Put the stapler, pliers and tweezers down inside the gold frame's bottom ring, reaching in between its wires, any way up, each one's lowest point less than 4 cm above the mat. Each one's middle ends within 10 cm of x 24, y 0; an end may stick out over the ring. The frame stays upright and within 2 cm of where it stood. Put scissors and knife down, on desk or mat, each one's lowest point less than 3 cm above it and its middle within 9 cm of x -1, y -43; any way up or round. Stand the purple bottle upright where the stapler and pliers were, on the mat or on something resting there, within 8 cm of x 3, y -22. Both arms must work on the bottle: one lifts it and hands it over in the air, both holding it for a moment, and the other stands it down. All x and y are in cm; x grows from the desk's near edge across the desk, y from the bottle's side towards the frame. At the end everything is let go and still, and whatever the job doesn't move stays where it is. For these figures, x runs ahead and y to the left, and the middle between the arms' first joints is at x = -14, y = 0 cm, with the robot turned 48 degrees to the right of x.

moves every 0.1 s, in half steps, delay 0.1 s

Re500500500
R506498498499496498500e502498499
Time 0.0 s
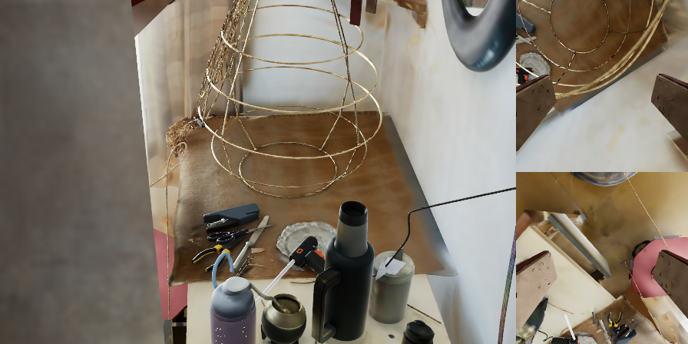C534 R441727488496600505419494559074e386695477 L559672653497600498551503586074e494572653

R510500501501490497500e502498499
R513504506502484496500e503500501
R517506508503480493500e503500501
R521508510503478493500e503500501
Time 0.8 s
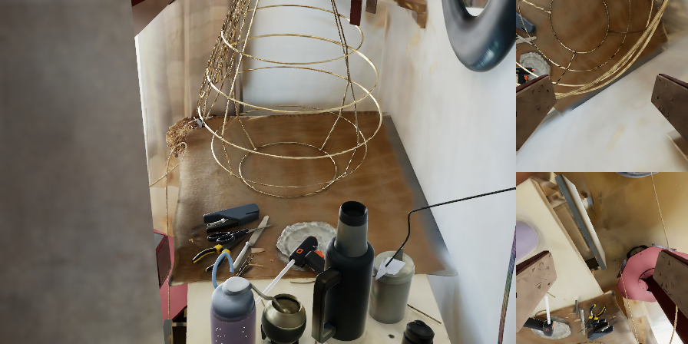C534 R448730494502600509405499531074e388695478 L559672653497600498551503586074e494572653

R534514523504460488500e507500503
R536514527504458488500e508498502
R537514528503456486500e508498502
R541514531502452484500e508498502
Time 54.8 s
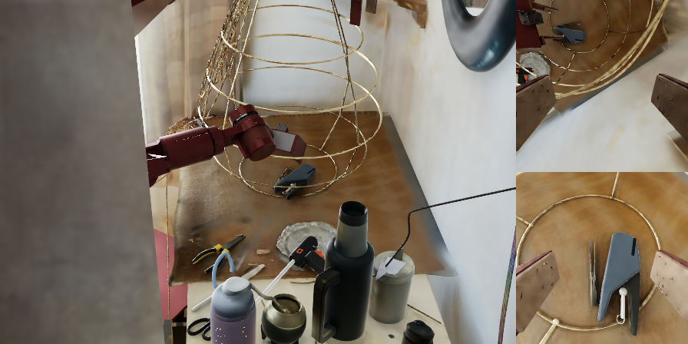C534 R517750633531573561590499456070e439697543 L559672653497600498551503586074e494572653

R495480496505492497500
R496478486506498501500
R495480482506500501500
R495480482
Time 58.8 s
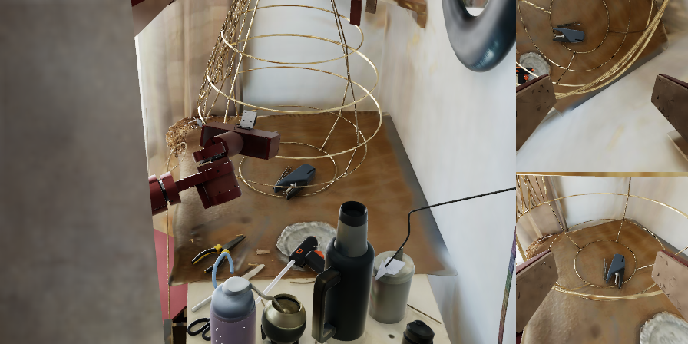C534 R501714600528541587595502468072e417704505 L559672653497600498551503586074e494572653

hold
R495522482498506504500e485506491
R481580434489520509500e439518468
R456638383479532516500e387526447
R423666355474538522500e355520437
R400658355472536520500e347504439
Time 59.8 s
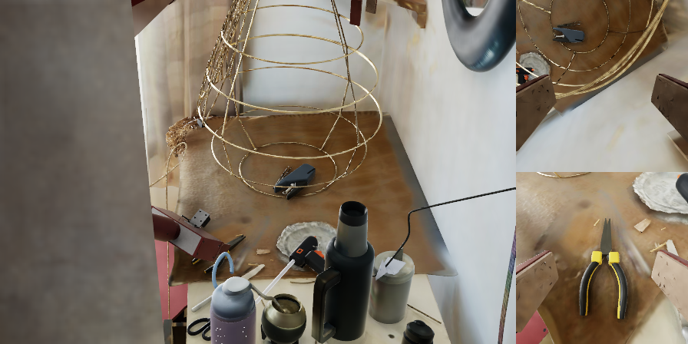C534 R477756561544567560577506436072e379706489 L559672653497600498551503586074e494572653

hold
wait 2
R500514500499504498500
R501524502496508498500
R498528504496510498500
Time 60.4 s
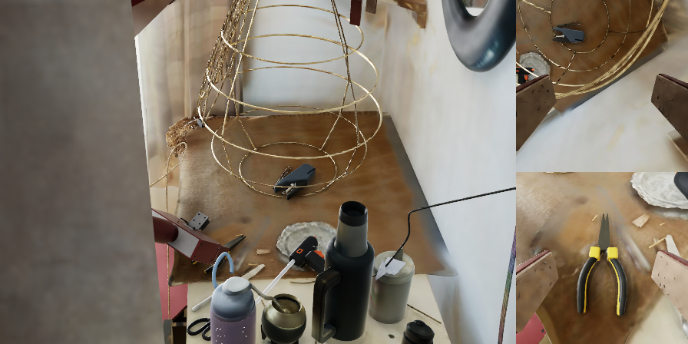C534 R477758561547567558575505434072e377707489 L559672653497600498551503586074e494572653

R498528504497508495500
R498520504498506497500
R498518501
R500520500
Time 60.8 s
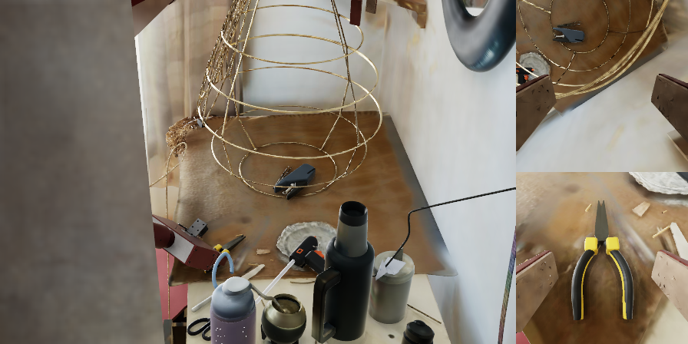C534 R477763561551567554571501430072e374709492 L559672653497600498551503586074e494572653

R500518500
R500514500
R500514500
R501508502500500500460
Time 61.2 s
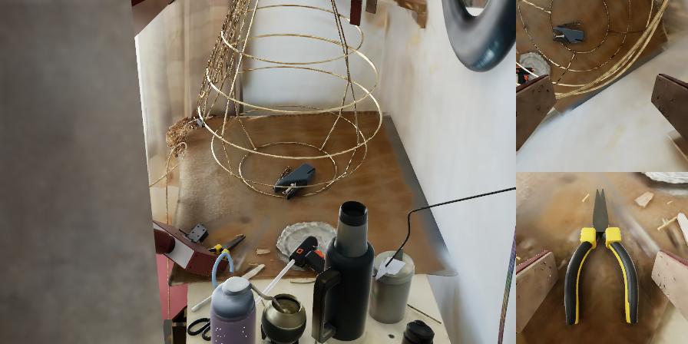C534 R477766561552567553571501430072e374710493 L559672653497600498551503586074e494572653

R499502503500500500460
R500500500500500500460
R500498500500500500460
R500500500500500500460
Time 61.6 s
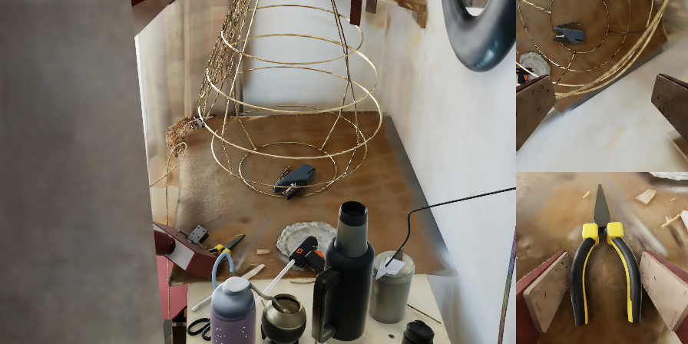C534 R477767561552567554571501430050e374710494 L559672653497600498551503586074e494572653

R500488500
R500476500
R500472500
R499472498
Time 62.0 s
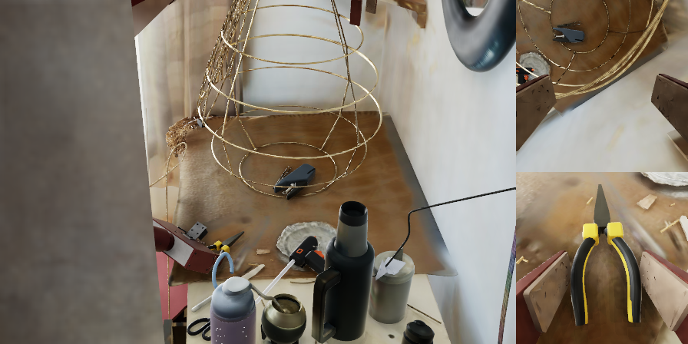C534 R476764562551567554571502430050e374709493 L559672653497600498551503586074e494572653

R499474498
R502486499
hold
hold
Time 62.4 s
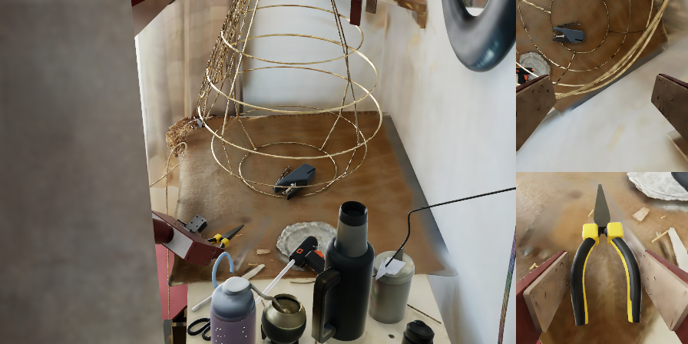C534 R476760562551567554571502430050e375708491 L559672653497600498551503586074e494572653

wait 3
R508490502500498500490e513498499
R529462508498492501490e543496496
R550424515498484501490e579488494
R562388522498476501490e609476492
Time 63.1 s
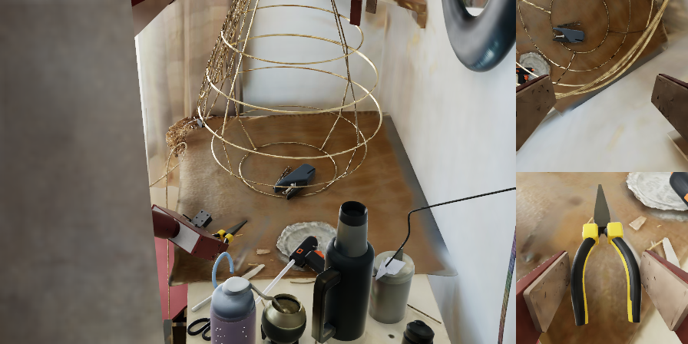C534 R480755563548568555574502433050e381707491 L559672653497600498551503586074e494572653

R558370527496472500490e625462491
R544366528490470499490e624450494
R523376525488470500490e612444497
R509400518488476500490e587448499
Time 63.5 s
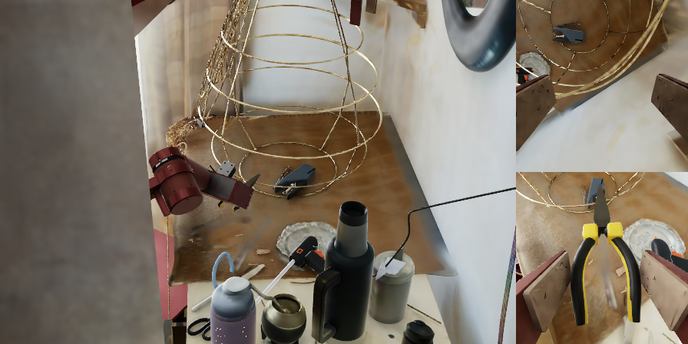C534 R490728568535571561587500450050e405700489 L559672653497600498551503586074e494572653

R501442509493486500490e550466501
R502476503497494499490e519486500
R501496502
hold
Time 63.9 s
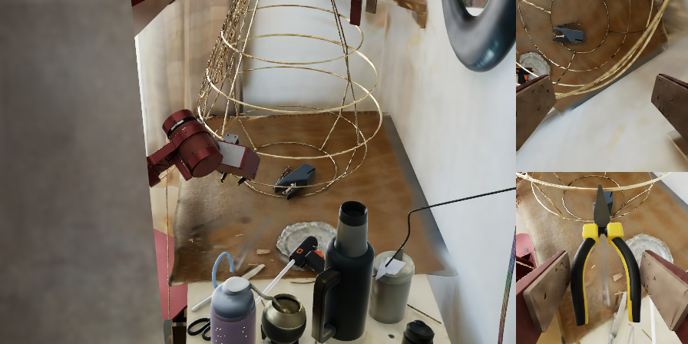C534 R491718570529574560591498458050e415693489 L559672653497600498551503586074e494572653

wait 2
R503498512504492500490
R507496522510484501490
R507494526511484502490
R508494528513488499490
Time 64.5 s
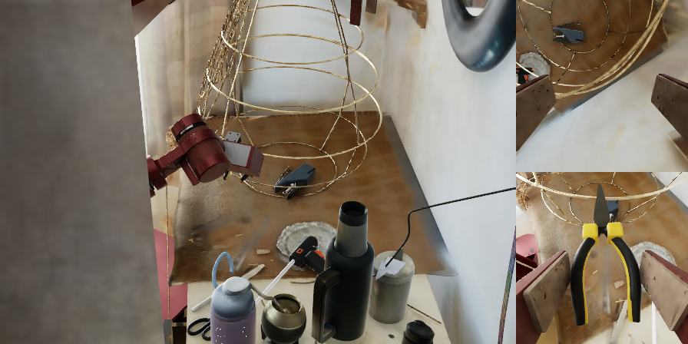C534 R491717573524572566594500465050e417694491 L559672653497600498551503586074e494572653

R508494528516492495490
R508496528516494495490
R509496525516494495490
R509496525511496498490
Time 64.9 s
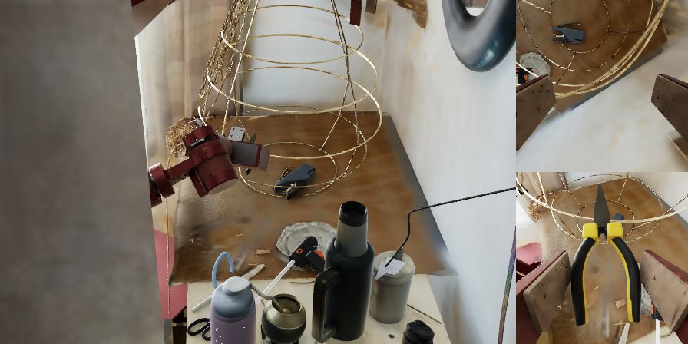C534 R494716578522563574596500472050e418697495 L559672653497600498551503586074e494572653

R509498525
R510498527503500501490
R510498527
R510496527503500501490
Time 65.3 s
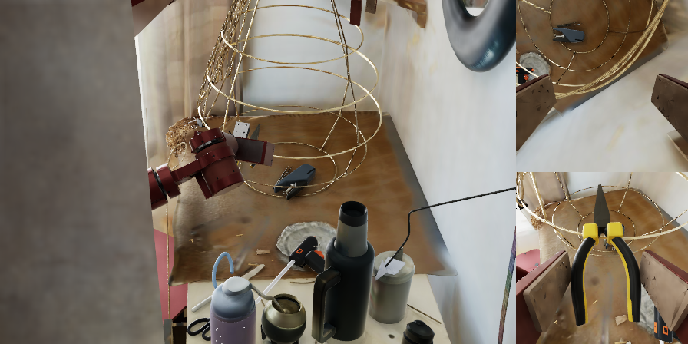C534 R496715583522560577596501473050e420698499 L559672653497600498551503586074e494572653

R510496527504500502490
R509496525
R511498524504502500490
R512500526506502501490
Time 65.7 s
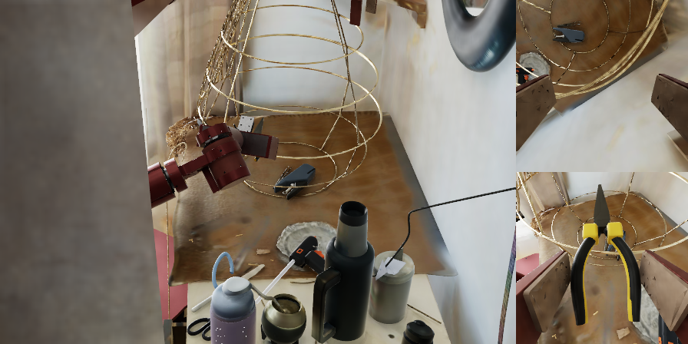C534 R498715589521558578596502472050e423699503 L559672653497600498551503586074e494572653

R510500527504502502490
R512498526504502502490
R512498526506502501490
R512498526506502501490
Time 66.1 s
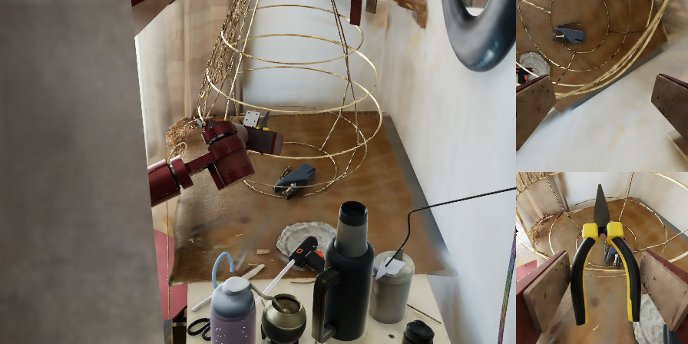C534 R501714594522556580596504471050e425700507 L559672653497600498551503586074e494572653

R511498524504502502490
R512500526508502502490
R512502526510502501490
R513504525512502500490
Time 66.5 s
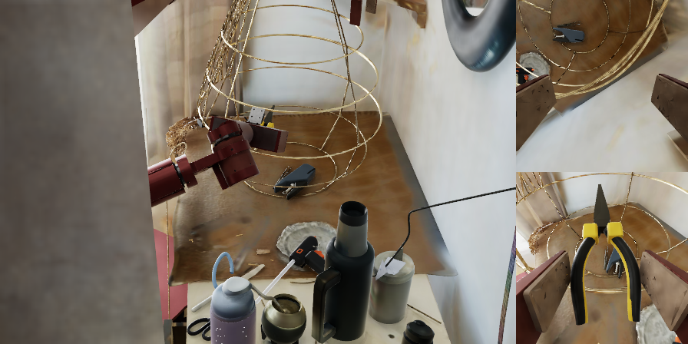C534 R503715599522553582595506470050e426701510 L559672653497600498551503586074e494572653

R513504525512502500490
R513504525512502500490
R513502525512502500490
R511502521510502501490
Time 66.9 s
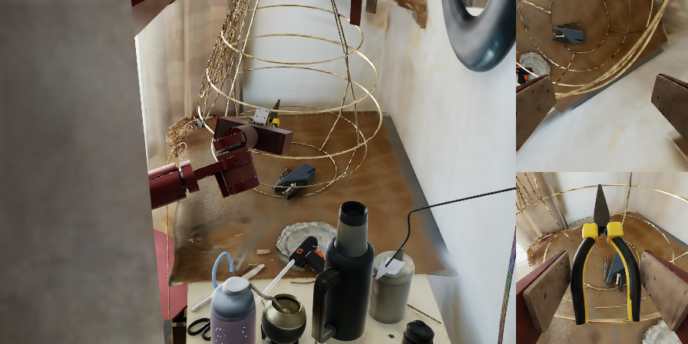C534 R506716605524545586595509469050e425704516 L559672653497600498551503586074e494572653

R507502515
R504502507502500499490
R507512503502496496490
R508522505503494493490
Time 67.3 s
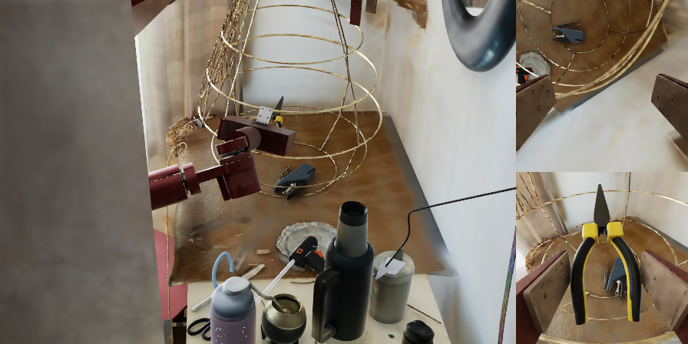C534 R508717607524542588595509469050e425705519 L559672653497600498551503586074e494572653

R510524505503494493490
R510524505501492494490
R510524505502492496490
R506514506
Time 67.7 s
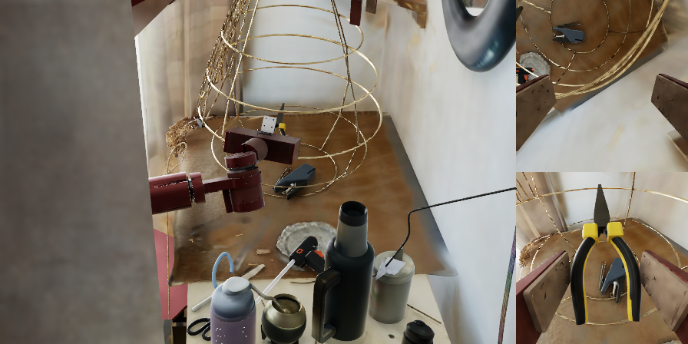C534 R510722608521539589597505475050e427705522 L559672653497600498551503586074e494572653

R502508503
R500512512485502503490
R500518519473506506490
R499510513482504502490
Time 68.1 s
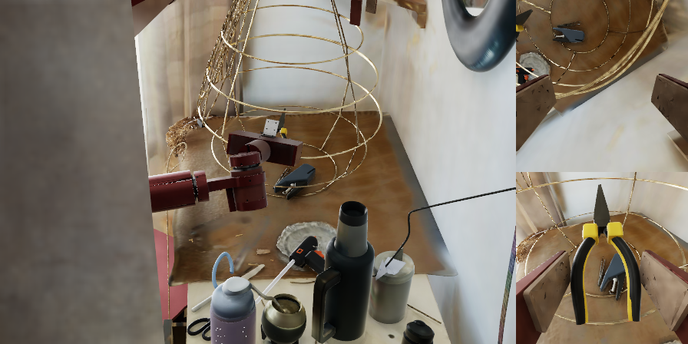C534 R511725609521543588597506475050e428704524 L559672653497600498551503586074e494572653

R504504509483508499490
R506508510477512501490
R508510516487506499490
R511508521
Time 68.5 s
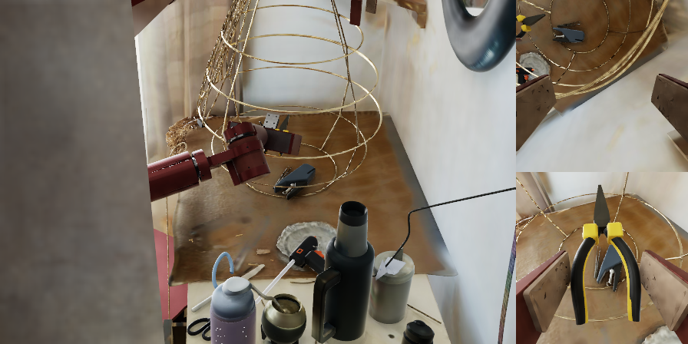C534 R511727612525557578594503467050e431702523 L559672653497600498551503586074e494572653

R513508525
R513508525503500501490
R512506526
R511506524
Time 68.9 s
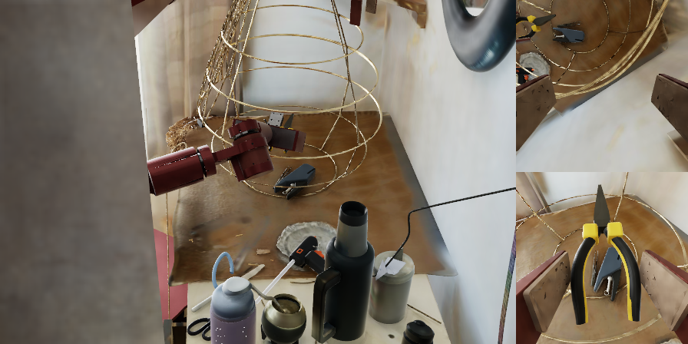C534 R514729617526557578594502467050e433701528 L559672653497600498551503586074e494572653

R510506522502500499490
R510508522
R509508525502498499490e510492512
R507508526e512490511
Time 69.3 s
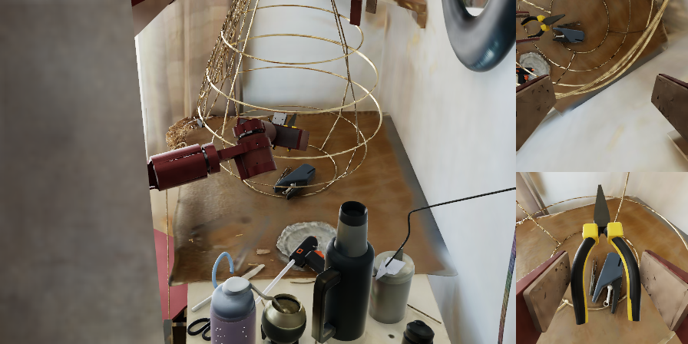C534 R516731622526556579594502467050e434701532 L559672653497600498551503586074e494572653

R506510525
R507508526503500501490
R507508526
R505506523
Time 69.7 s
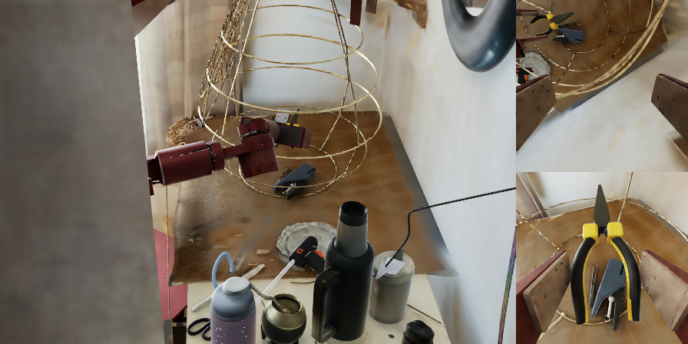C534 R518732627526555579595502468050e436699535 L559672653497600498551503586074e494572653

R505506526
R505508526502498499490
R502506522
R503504515e508492502
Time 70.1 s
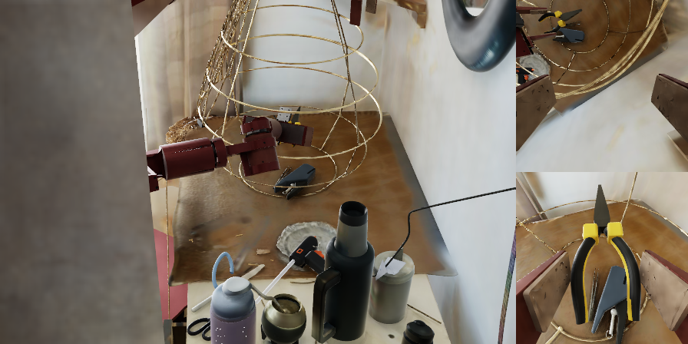C534 R519734633526554580595502469050e437698540 L559672653497600498551503586074e494572653

R501502509e507490496
R496510505497500502490
R488520508493500504490
R487524509492500503490
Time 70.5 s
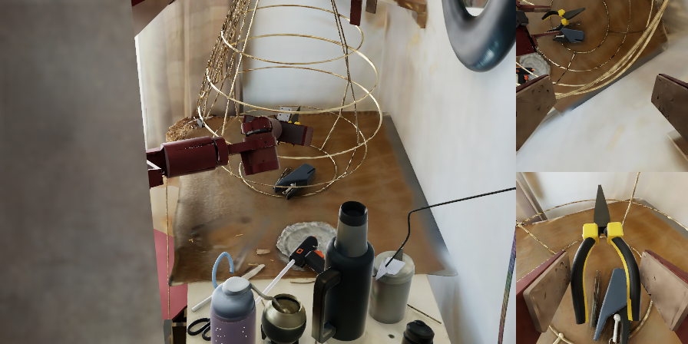C534 R519735635525555580595503468050e438697541 L559672653497600498551503586074e494572653

R487524506492502503490
R487522506492502505490
R487524509492500505490
R487524509493500504490
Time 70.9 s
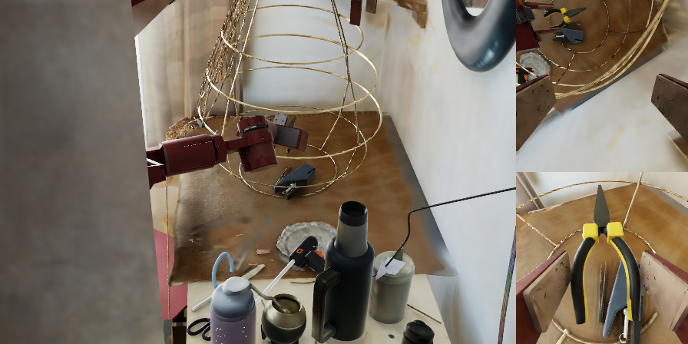C534 R516741636524561575594504467050e438697542 L559672653497600498551503586074e494572653

R488522508493500504490
R489522505492502503490
R487522506492502503490
R487524506492502503490
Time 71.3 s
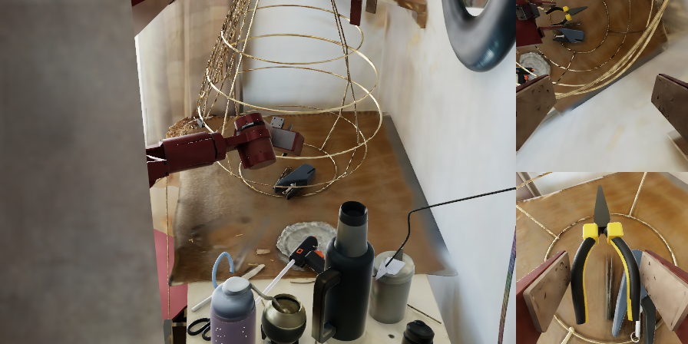C534 R514746637523566572594505466050e439697543 L559672653497600498551503586074e494572653

R487524506489502502490
R486524504489502502490
R488524503492502503490
R489522502492500503490
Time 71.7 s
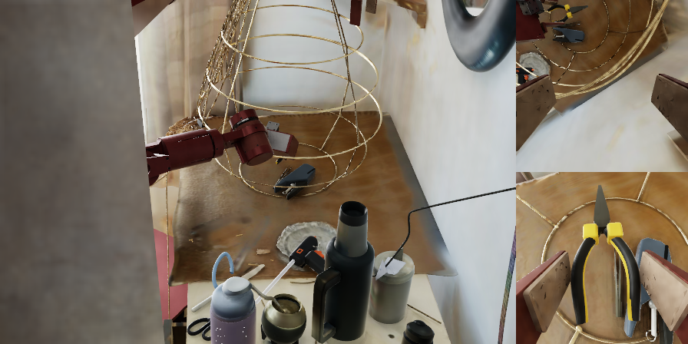C534 R510752638522571566593504464050e439697544 L559672653497600498551503586074e494572653

R491520504492502503490
R488524503491504501490
R487526501491502501490
R488526500489502502490
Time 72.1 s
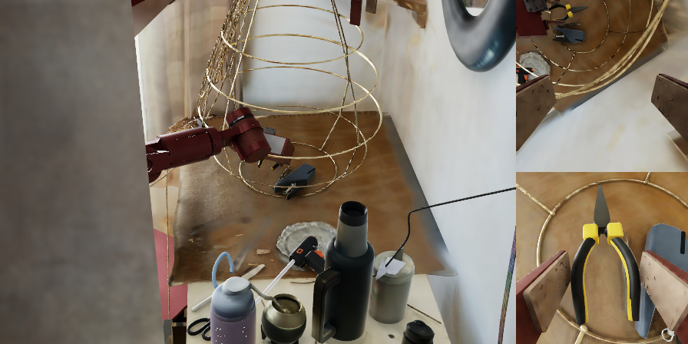C534 R508757638522576561592503462050e439697546 L559672653497600498551503586074e494572653

R489522502489502502490
R494512502494500499514
R498502501499500498513
R500500500500500500506
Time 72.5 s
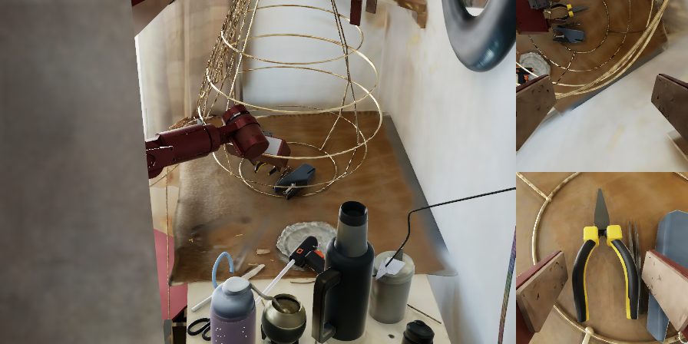C534 R506760639523579557592502461056e439696548 L559672653497600498551503586074e494572653

hold
hold
hold
hold
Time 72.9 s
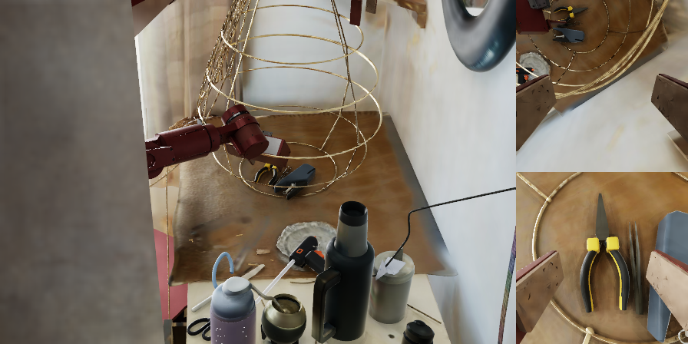C534 R506760639523579557592502461063e439696548 L559672653497600498551503586074e494572653

R504490500504500500500
R510478501509498499500
R511476498510496501500
R511474498512498500500
R512474500512498500500
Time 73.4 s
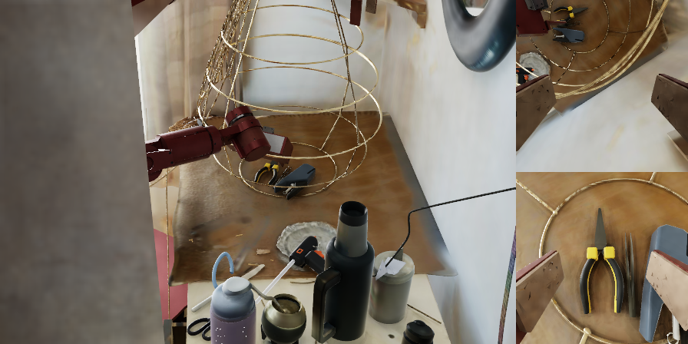C534 R508756639522575562593503463063e439696546 L559672653497600498551503586074e494572653

R511478498509498499500
R511476498509498499500
R511478495508498497500
R513476494508498497500
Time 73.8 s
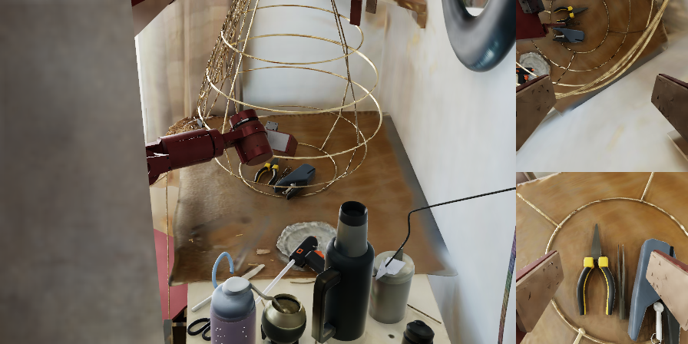C534 R510751639521570568594505465063e439697545 L559672653497600498551503586074e494572653

R513476494509498496500
R512476497511498498500
R512476497509498499500
R511478495508500497500
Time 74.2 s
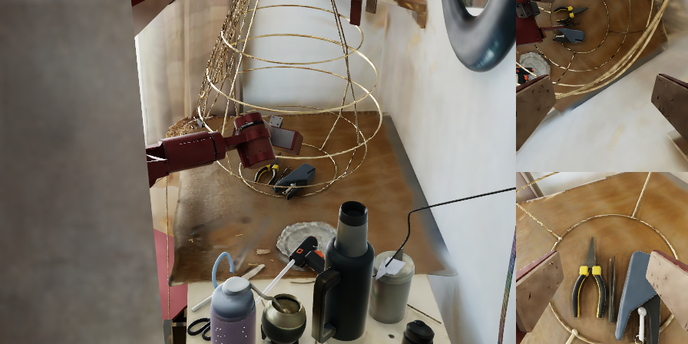C534 R513746638522565572594505467063e439697543 L559672653497600498551503586074e494572653

R511478495508500497511
R513478494508498497511
R512476492507498496500
R512476492507500496500
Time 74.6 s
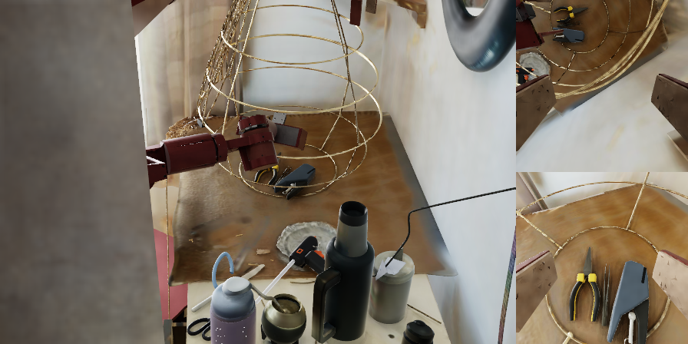C534 R515741637522561576595505468073e439697543 L559672653497600498551503586074e494572653

R510480494508500497500
R507488496
R504492495
R499490487502500499500
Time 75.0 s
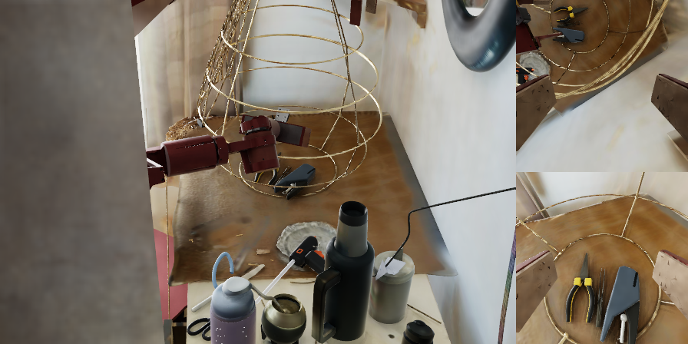C534 R517737636523557579595504469073e439697541 L559672653497600498551503586074e494572653

R496488479
R495488474502502499500e496500464
R494488475e497500462
R494488475502502499500
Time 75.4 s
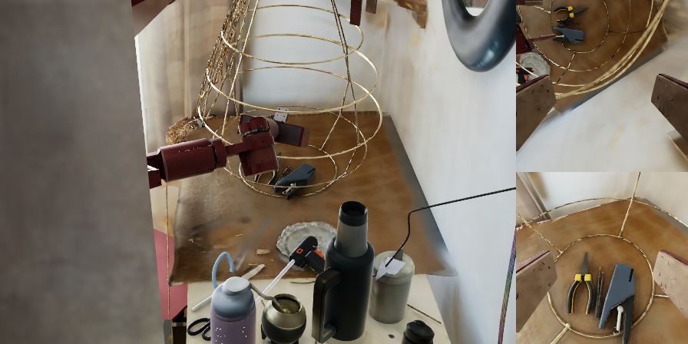C534 R517734631524555580595504468073e438697536 L559672653497600498551503586074e494572653

R495486477
R492488477
R490488478
R490488478503502501500
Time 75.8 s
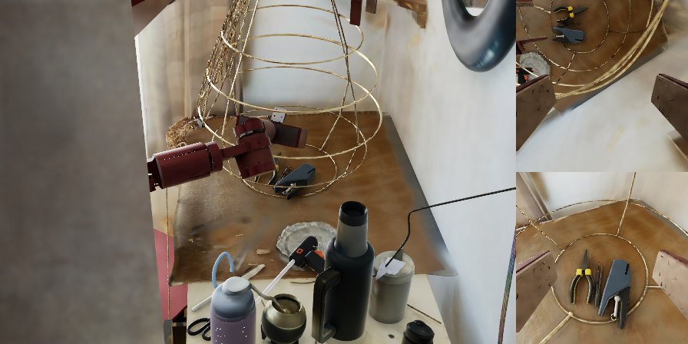C534 R515731626525554580594504467073e436698530 L559672653497600498551503586074e494572653

R490488478
R489488479
R490490480
R490490480
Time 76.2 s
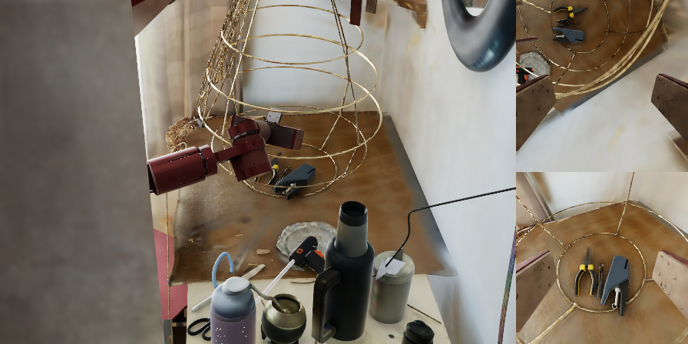C534 R513729622526553580594505467073e434699525 L559672653497600498551503586074e494572653

R487490480
R487490480502500499500
R492494477505500497500
R496496472507500496500
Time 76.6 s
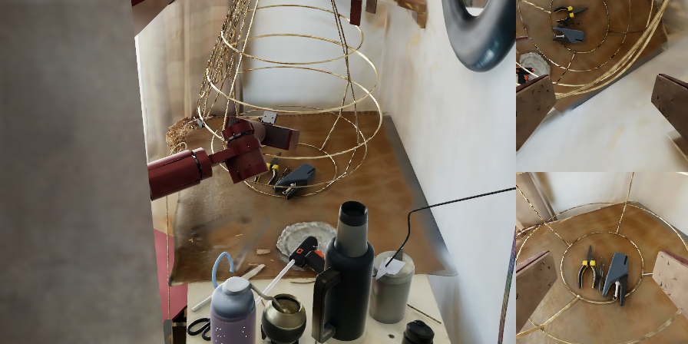C534 R510726618526552581594504467073e432699520 L559672653497600498551503586074e494572653

R498498471506500498500e484504475
R497498473506500498500e486504478
R497498473506500498500
R495494482506502498500
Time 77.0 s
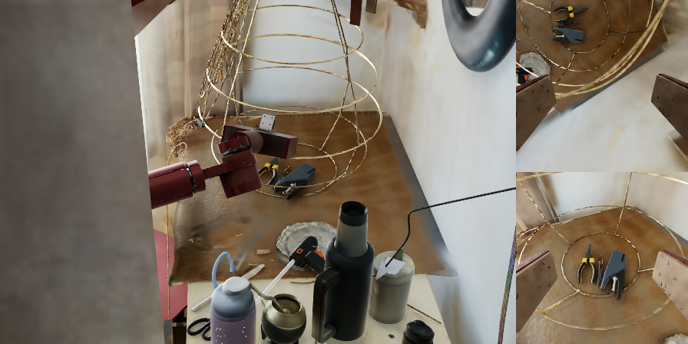C534 R510726612527549583595503468073e429701516 L559672653497600498551503586074e494572653

R492490488506502498500
R486486490506500498500
R484484489508500497500
R484484489508502497500
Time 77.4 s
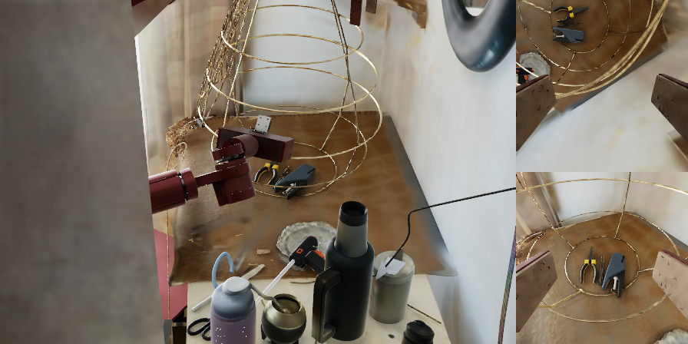C534 R507723609528543586594504467073e425703513 L559672653497600498551503586074e494572653

R487486484
R491484479
R493484478
R493486478
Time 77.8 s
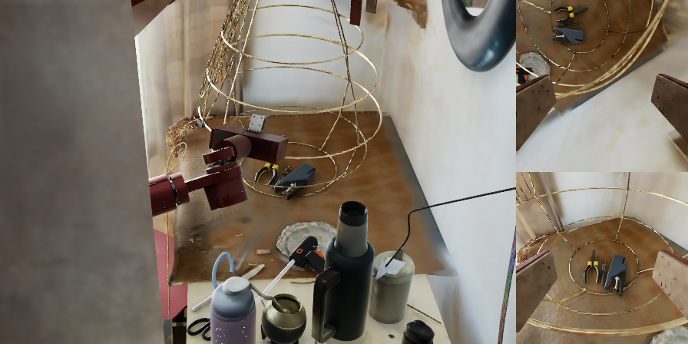C534 R505720606529541587594504466073e421703509 L559672653497600498551503586074e494572653

R492484477497498499500
R493484478
R493484478
R491486479
